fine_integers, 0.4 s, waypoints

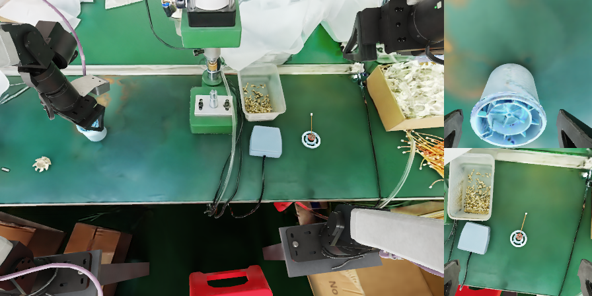R 272 -347 301, 44 2 -90, 2 -100 -1, 90. L 343 242 61, -1 0 -100, -54 -84 0, 71. Camera -9 -54 580, 42 -6 -90, -11 -99 2
27160,-34713,30088,-30398,-287,-7109,8960,34296,24236,6104,30111,-8868,-95,7117

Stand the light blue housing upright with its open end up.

27160,-34712,30090,-30397,-287,-7110,8960,34067,24439,5478,30216,-8500,-115,6744
